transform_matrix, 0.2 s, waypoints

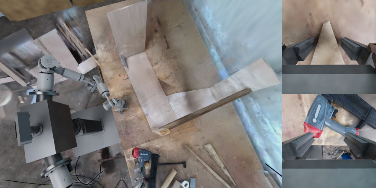R 400 -466 162, 1 3 -100, 1 -100 -3, 74. L 405 67 12, 8 -5 -100, -52 -85 0, 67. Camera 514 -156 1404, 7 22 -97, 95 -30 0
right matrix: 1.000 0.005 0.007 0.400 0.005 -1.000 0.027 -0.466 0.007 -0.027 -1.000 0.162; gripper: 0.074
left matrix: 0.849 -0.521 0.082 0.405 -0.519 -0.853 -0.053 0.067 0.097 0.002 -0.995 0.012; gripper: 0.067

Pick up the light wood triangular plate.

right matrix: 1.000 0.006 0.007 0.400 0.005 -1.000 0.027 -0.466 0.007 -0.027 -1.000 0.162
left gripper: 0.025
